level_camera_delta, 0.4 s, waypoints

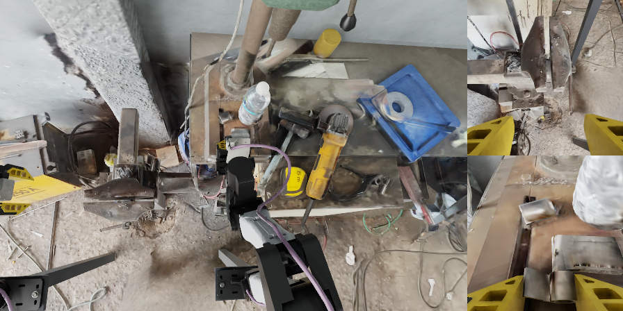R 95 759 229, -7 48 87, 100 -1 8, 34. L -383 710 82, 74 67 2, 3 -1 -100, 52. Camera 807, 13 96 25, 99 -13 0

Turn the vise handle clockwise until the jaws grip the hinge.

R492472502506500502466 L500500500500500500499
